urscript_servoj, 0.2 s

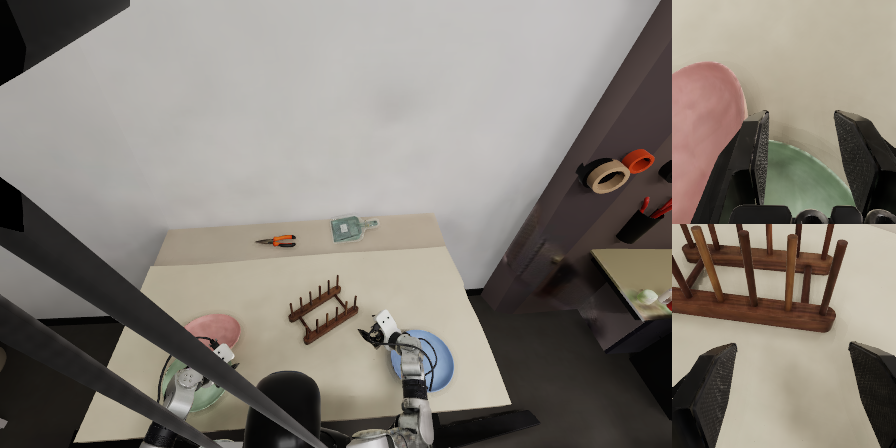R joints -28 -40 -4 13 19 27 50, 373 -192 82, 68 58 -45, 65 -76 1, 62. L joints 3 63 14 -27 -23 40 -43, 273 206 84, 60 -42 -68, -72 -66 -22, 32. Camera -111 -56 1020, 70 -4 -71, -3 -100 2
servoj([-0.4809, -0.6898, -0.0676, 0.2332, 0.3323, 0.4664, 0.8699]) # right
rq_move(69) # right
servoj([0.0477, 1.0938, 0.2359, -0.4680, -0.3965, 0.7005, -0.7569]) # left
rq_move(158) # left

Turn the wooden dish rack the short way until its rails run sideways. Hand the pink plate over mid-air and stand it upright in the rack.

servoj([-0.5786, -0.6626, -0.0123, 0.2885, 0.3131, 0.4957, 0.8676]) # right
rq_move(70) # right
servoj([0.0100, 1.3329, 0.1933, -0.4054, -0.2956, 0.6161, -0.9030]) # left
rq_move(159) # left
